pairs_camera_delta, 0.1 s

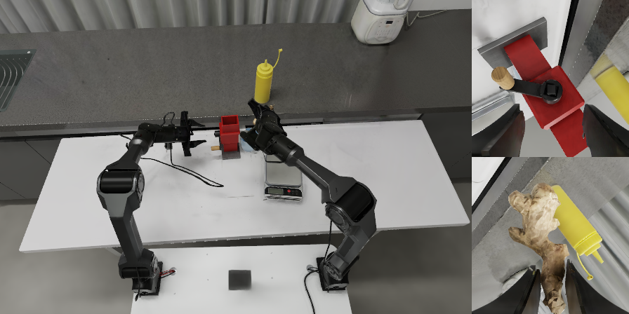R 105 -151 928, 10 -46 88, -72 -64 -25, 20. L -126 -88 1041, 73 -6 69, -7 -100 -1, 47. Camera 983, -1 -53 -85

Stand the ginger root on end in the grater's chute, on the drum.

R: position x=-30 y=-24 z=-16 rotation rx=+5.2 ry=+5.1 rz=-12.6 grip=-20 | L: rotation rx=-0.1 ry=+0.0 rz=-0.1 grip=+1
